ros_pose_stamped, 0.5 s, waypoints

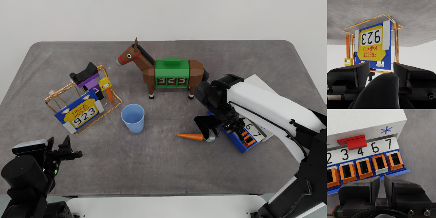R 281 -242 110, 8 -51 -85, -96 -26 7, 9. L 228 328 139, 91 11 -40, -12 99 -1, 43. Camera -5 8 695, 52 -1 -85, -1 -100 0
right_pose: {position: {x: 0.2807, y: -0.2418, z: 0.1097}, orientation: {x: 0.771, y: -0.577, z: 0.192, w: 0.189}}
right_gripper: {position: 0.0088}
left_pose: {position: {x: 0.2280, y: 0.3275, z: 0.1392}, orientation: {x: -0.052, y: 0.836, z: 0.029, w: 0.545}}
left_gripper: {position: 0.0432}

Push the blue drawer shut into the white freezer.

right_pose: {position: {x: 0.3180, y: -0.1463, z: 0.0557}, orientation: {x: 0.804, y: -0.458, z: 0.331, w: 0.187}}
right_gripper: {position: 0.0000}
left_pose: {position: {x: 0.2277, y: 0.3273, z: 0.1390}, orientation: {x: -0.053, y: 0.836, z: 0.030, w: 0.545}}
left_gripper: {position: 0.0424}
